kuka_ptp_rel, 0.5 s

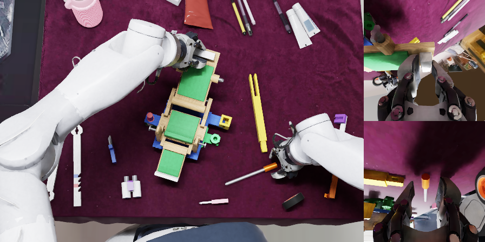R joints -15 -29 -22 -103 120 50 -28, 322 -227 28, -8 20 -98, -92 -38 -1, 39. L joints 16 -74 -2 -60 -112 43 11, 574 -16 188, 28 -52 -81, 85 -25 46, 19. Camera 118 21 1326, 24 0 -97, 2 -100 0

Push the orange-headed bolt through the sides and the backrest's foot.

R: PTP_REL {A1 3.59, A2 -2.26, A3 -6.45, A4 1.26, A5 -0.27, A6 -3.32, A7 2.76}
R: GRIP(34.1)
L: GRIP(0.0)
